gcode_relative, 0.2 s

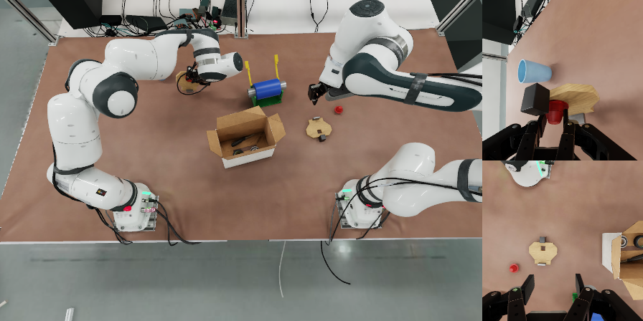R 311 -294 329, -5 -6 -100, -23 97 -5, 65. L 573 269 126, 29 70 -65, -7 -66 -75, 29. Camera -151 9 1051, 30 1 -95, -1 -100 -1

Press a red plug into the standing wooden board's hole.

T1 G91 G1 X0.0 Y0.0 Z0.0 A0.0 B0.0 C0.0 S65.0
T2 G91 G1 X-3.2 Y-3.6 Z0.4 A-1.5 B-4.3 C5.5 S0.0
